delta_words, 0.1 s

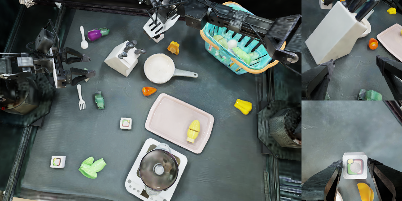R 29 634 443, -24 94 26, 74 0 68, 36. L -192 574 273, 88 40 24, 38 -33 -86, 62. Camera 699, 1 96 26, 100 -1 0

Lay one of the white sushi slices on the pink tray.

R up 2 tipaway 0 close 11 L right 0
